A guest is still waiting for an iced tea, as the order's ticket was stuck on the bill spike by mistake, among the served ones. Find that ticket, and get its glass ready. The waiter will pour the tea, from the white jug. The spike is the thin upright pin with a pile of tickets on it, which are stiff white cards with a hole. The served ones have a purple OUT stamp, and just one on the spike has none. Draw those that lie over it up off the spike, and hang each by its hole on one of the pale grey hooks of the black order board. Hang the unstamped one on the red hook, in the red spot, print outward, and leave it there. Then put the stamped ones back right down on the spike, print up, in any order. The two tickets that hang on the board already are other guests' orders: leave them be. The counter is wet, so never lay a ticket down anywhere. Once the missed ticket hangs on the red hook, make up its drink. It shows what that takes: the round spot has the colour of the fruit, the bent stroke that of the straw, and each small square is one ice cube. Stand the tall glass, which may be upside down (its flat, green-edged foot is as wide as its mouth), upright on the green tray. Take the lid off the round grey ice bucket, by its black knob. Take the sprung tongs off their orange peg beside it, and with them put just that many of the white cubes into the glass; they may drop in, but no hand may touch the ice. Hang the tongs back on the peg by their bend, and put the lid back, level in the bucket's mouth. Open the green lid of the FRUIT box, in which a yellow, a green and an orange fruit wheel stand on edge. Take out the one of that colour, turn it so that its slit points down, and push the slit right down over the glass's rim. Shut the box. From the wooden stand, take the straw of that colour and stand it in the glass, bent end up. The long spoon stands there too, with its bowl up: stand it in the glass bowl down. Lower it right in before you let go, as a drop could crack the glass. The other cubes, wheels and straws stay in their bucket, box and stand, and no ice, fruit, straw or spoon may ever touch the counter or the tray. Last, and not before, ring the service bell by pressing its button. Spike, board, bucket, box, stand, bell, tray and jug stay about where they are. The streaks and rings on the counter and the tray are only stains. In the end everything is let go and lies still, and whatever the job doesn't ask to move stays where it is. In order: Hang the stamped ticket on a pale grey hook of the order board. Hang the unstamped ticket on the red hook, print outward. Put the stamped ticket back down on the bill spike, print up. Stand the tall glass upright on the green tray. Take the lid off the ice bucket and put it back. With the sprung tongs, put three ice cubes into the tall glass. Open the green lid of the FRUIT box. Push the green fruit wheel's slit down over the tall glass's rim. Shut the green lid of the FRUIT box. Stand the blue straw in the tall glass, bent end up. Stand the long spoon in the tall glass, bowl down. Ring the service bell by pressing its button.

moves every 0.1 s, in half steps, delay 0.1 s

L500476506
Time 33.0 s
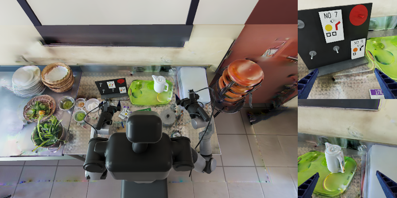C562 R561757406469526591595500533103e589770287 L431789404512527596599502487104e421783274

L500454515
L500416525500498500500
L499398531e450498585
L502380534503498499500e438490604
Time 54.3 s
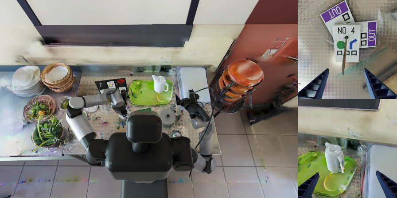C562 R561757406469526591595500533103e589770287 L446812380500600500585500447066e398714349

L500522500
L499522502
L500522500
L499518502
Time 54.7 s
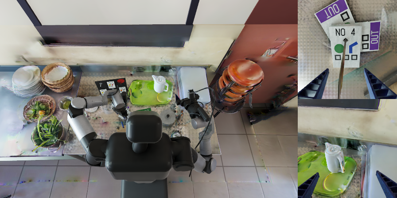C562 R561757406469526591595500533103e589770287 L446817379500600500585500447066e399717350

L500512500
L498510499
L499512502
L499516502
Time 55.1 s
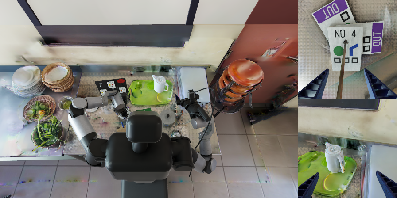C562 R561757406469526591595500533103e589770287 L446819379500600500585500447066e399718350

L500514500
L498506499
hold
hold
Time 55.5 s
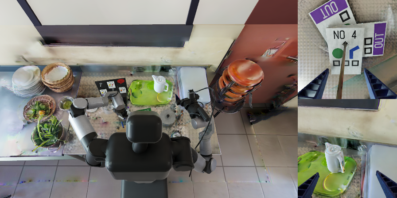C562 R561757406469526591595500533103e589770287 L446821379500600500585500447066e400719350

hold
L499500502500500500481
L499500502500500500481
L500500500500500500488
L500500500500500500494
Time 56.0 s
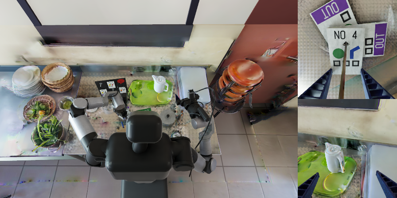C562 R561757406469526591595500533103e589770287 L446821379500600500585500447053e400719350

L500500500500500500494
L500500500500500500494
L500500500500500500504
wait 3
L502482501500498500500
L504464501500494500500
L512450502500482500500
L515444499501472498500
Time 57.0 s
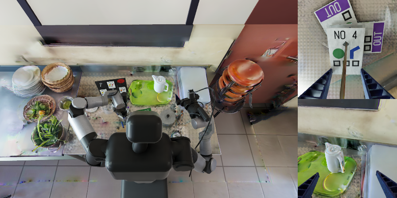C562 R561757406469526591595500533103e589770287 L446817379500600500587500451053e399717350

L518438497501466498500
L518432497500464500500
L521430498502464501500
L519432500503462499500
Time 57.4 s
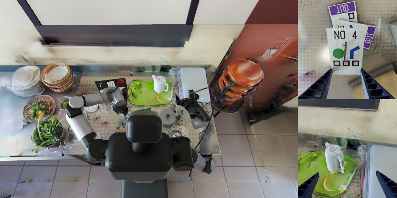C562 R561757406469526591595500533103e589770287 L449805378500600499597500475053e399711349

L519430500503462499500e497480495
L518428504502464501500e499480496
L516446522515474499500
L506464542529484501500
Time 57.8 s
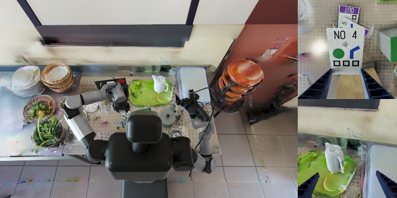C562 R561757406469526591595500533103e589770287 L453792379500600502600500502053e398706348

L499482544537492503500
L498490546539496504500
L494496544536498505500
L496496547538498506500
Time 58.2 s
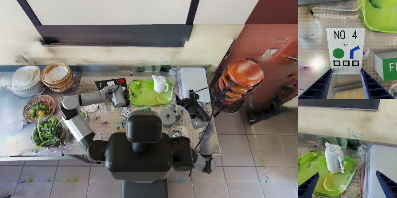C562 R561757406469526591595500533103e589770287 L452788389497596528600501510053e397703347

L496496545538498506500
L497496543536498505500
L497496543536498505500e500526506
L495498542536498505500e501534509
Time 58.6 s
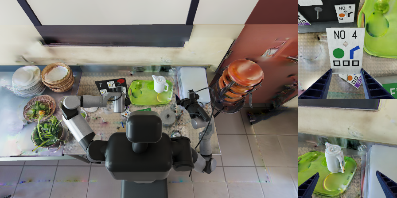C562 R561757406469526591595500533103e589770287 L451786400492584554599501513053e397704347

L497500543537498503500
L494500544538498506500
L493502542536496505500
L495500542536496505500
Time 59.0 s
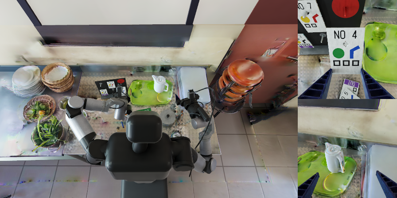C562 R561757406469526591595500533103e589770287 L450785410488565575599500515053e399711349

L493502542534496505500
L492504537528496505500
L492504531522498505500
L494506525512498502500e504526501
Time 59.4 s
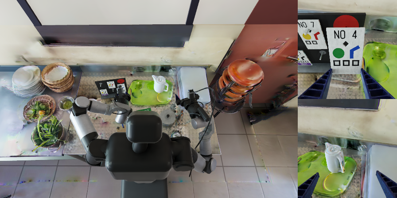C562 R561757406469526591595500533103e589770287 L449784419485545588598499517053e403718352

L494510519e500520500
L498506518502500501500
L501502517
L500504515502500501500
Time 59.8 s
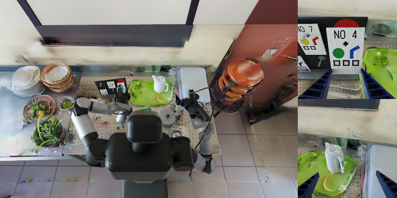C562 R561757406469526591595500533103e589770287 L448785423484542589598499518053e403722352

L498506514
L498506514502500501500
L498504512
L499504504
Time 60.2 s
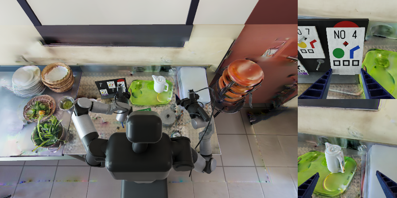C562 R561757406469526591595500533103e589770287 L447786426484540590598500518053e404722352

hold
hold
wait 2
L501502503503500499500
L500506506
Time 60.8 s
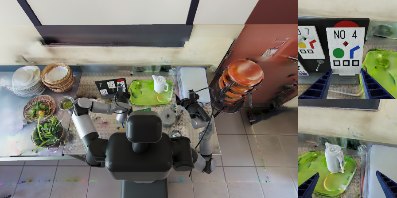C562 R561757406469526591595500533103e589770287 L447786426484540590598499518053e404723352

L498508508502502501500
L498504508
L496504507
L495502509
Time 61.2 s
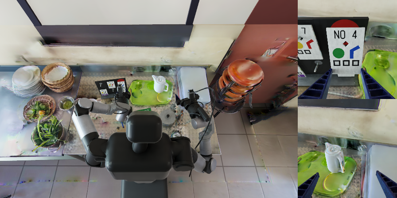C562 R561757406469526591595500533103e589770287 L448788427485539591599499517053e404724352

L495502509
L497502510
L497502510
L499502510
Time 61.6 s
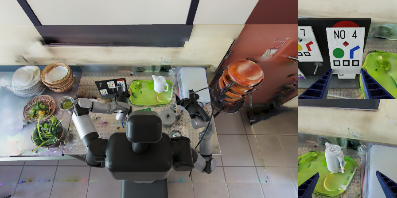C562 R561757406469526591595500533103e589770287 L447788429485539591599499517053e404724352

L499502508
hold
hold
hold
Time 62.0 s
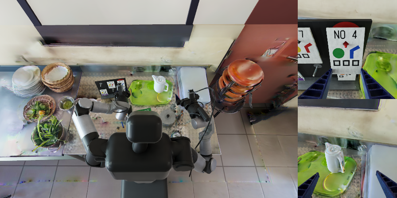C562 R561757406469526591595500533103e589770287 L447788430485539591599499517053e404724352

hold
L498502506
L498502512
L496502513
L497502510
L498500506500500500514
